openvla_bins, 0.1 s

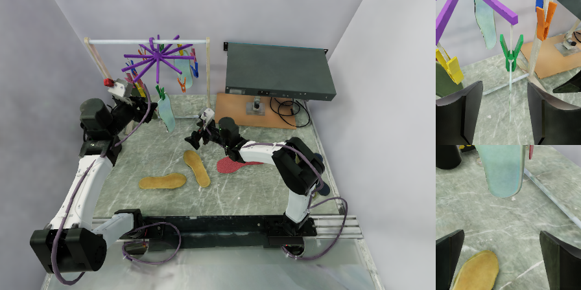R -106 -61 843, -87 -36 35, 49 -74 46, 86. L -247 -154 692, 45 -74 50, 89 38 -23, 50. Camera 856, 2 -52 -85

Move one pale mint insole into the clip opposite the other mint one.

126 127 128 129 126 128 255 128 128 128 128 128 128 149
